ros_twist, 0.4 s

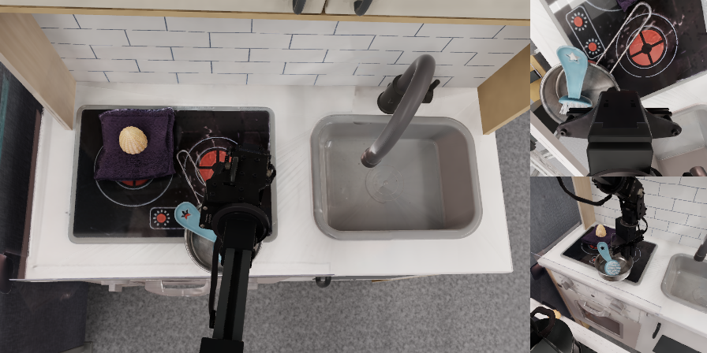R 271 -18 130, -1 0 -100, 91 -43 -1, 7. Camera 150 0 764, 24 -8 -97, 1 -100 8

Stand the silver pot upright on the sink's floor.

twist: {linear: {x: -0.090, y: -0.177, z: -0.014}, angular: {x: 0.03, y: 0.05, z: -0.67}}
gripper: {position: 0.000}
